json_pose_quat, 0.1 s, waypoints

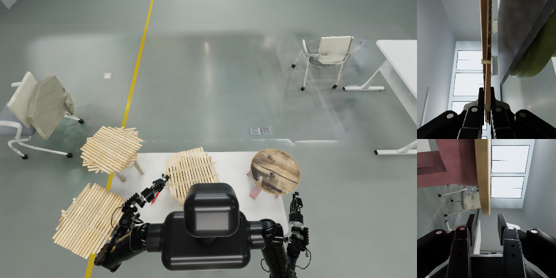R 240 -527 251, 97 -25 -5, 5 -1 100, 31. L 341 216 291, 71 -71 -1, -1 0 -100, 7. Camera -95 5 1431, 52 -3 -85, -2 -100 2
{"right": {"position": [0.240, -0.527, 0.251], "rotation": [0.545, 0.573, 0.444, 0.421], "gripper": 0.031}, "left": {"position": [0.341, 0.216, 0.291], "rotation": [0.266, -0.275, 0.655, -0.651], "gripper": 0.007}}

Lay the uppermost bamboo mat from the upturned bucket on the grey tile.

{"right": {"position": [0.239, -0.527, 0.251], "rotation": [0.545, 0.573, 0.443, 0.422], "gripper": 0.032}, "left": {"position": [0.371, 0.210, 0.291], "rotation": [0.190, -0.195, 0.690, -0.670], "gripper": 0.000}}
